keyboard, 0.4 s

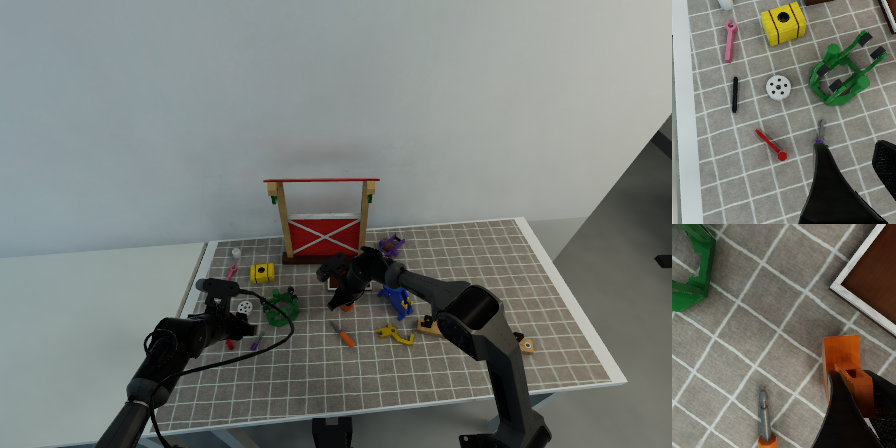R 21 845 479, -18 97 19, 73 0 68, 12. L -230 724 354, 10 85 52, 98 0 -18, 34. Camera 889, 0 75 67, 100 0 0

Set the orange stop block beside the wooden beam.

R> d49 r63 s9 k1 q2 l1 x12 L> x1
